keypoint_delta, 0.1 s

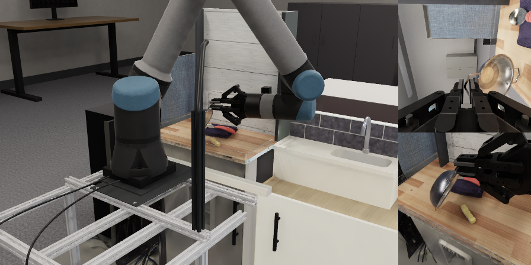R 54 350 1315, -89 8 45, 7 100 -4, 9. Camera 482, 0 32 95, 100 0 0

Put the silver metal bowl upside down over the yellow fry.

R510472495510583495519563490
